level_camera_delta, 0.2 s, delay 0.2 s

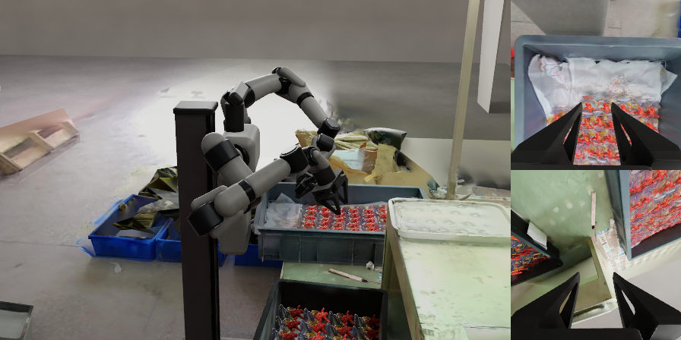R 249 703 1619, 49 87 -1, 47 -25 84, 54. L 148 786 1925, -44 90 3, 6 0 100, 46. Base. Camera 963, 0 34 94, 100 0 0

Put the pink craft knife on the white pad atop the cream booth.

R520543508502499518478 L500499501500500500501 B500500500
